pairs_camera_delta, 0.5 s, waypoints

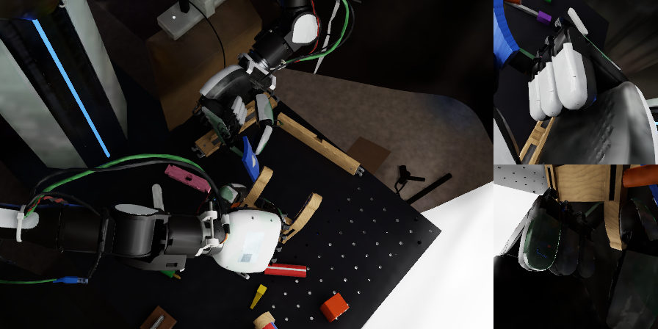R 7 53 841, 30 -69 66, -88 -47 -9, 15, tips 39 92 68, 39 52 73, 24 75 5, 40 72 -8, 55 70 -20. L 6 -23 905, 31 95 11, -95 29 12, 5, tips 18 -88 78, 18 -55 78, 14 -73 18, 31 -73 7, 48 -74 -3. Camera 913, 0 -41 -91

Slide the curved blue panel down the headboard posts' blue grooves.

R: position x=-31 y=+30 z=-54 rotation rx=-2.6 ry=-15.9 rz=+2.1 grip=-15 | L: position x=+22 y=+18 z=-44 rotation rx=-7.1 ry=+16.1 rz=-3.4 grip=-5 thumb thumb_x=+0 thumb_y=+0 thumb_z=+0
